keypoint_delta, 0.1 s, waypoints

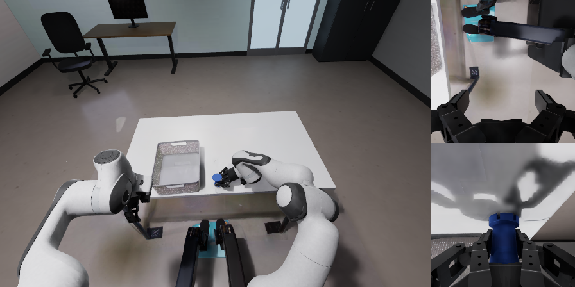R -16 1042 693, -78 62 -1, 2 0 -100, 30. L -323 754 377, -1 100 1, 5 1 -100, 85. Camera 1075, -2 71 70, 100 3 0

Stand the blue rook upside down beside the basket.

R500503501500499471498499530
